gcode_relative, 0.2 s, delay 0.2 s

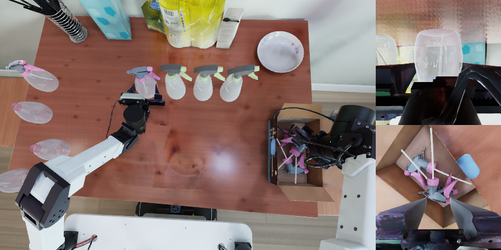R 364 -469 128, 6 -10 -99, 67 74 -4, 43. L 575 69 59, 96 2 -27, 0 100 6, 77. Camera 310 -146 713, 18 7 -98, 6 -100 -6

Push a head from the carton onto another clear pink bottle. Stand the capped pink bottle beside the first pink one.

T1 G91 G1 X1.7 Y1.5 Z-2.2 A0.5 B-0.3 C0.5 S43.1
T2 G91 G1 X0.4 Y-0.2 Z0.3 A0.0 B0.0 C0.0 S37.5
